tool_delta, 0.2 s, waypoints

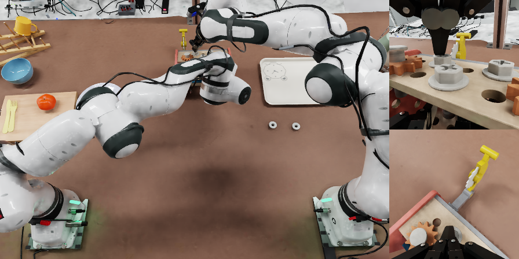R -17 882 820, -38 92 11, 70 21 68, 0. L -11 967 795, -49 43 76, 87 16 47, 32. Camera 1049, -2 90 44, 100 2 0

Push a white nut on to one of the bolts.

R512502494502499500500 L499496499500499499468
